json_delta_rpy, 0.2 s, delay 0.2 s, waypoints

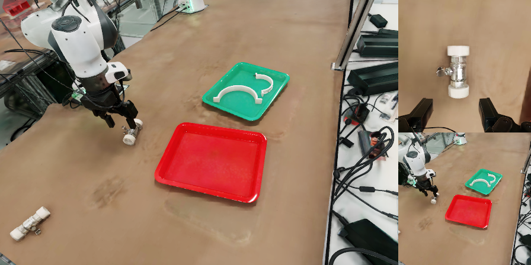R 304 -187 94, 0 0 -100, 97 24 0, 63. Camera 838 -536 642, -35 56 -75, 90 41 -12

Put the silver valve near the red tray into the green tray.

{"arm": {"position": {"x": -1.3, "y": -1.7, "z": -41.3}, "rotation": {"roll": 0.0, "pitch": 0.1, "yaw": 0.1}, "grip": 1.00}}
